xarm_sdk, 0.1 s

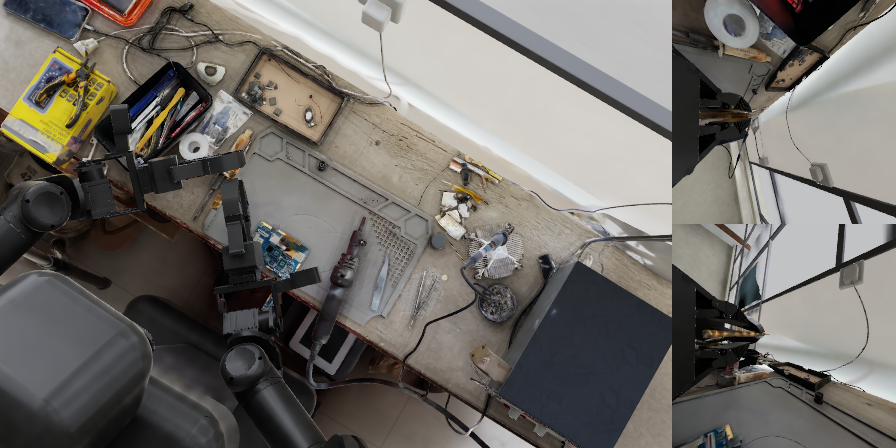R 343 68 111, 78 62 9, 13 -3 -99, 29. L 385 86 118, 68 -72 -14, -14 -31 94, 9. Camera 219 -201 1363, 12 7 -99, 50 -87 0
right.set_servo_cartesian([343.3, 68.3, 111.4, -85.0, -6.0, -52.1])
right.set_gripper_position(262)
left.set_servo_cartesian([385.5, 85.6, 118.2, 98.5, -18.4, 40.8])
left.set_gripper_position(84)

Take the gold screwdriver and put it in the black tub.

right.set_servo_cartesian([343.3, 68.3, 111.4, -85.0, -5.9, -52.0])
right.set_gripper_position(289)
left.set_gripper_position(35)
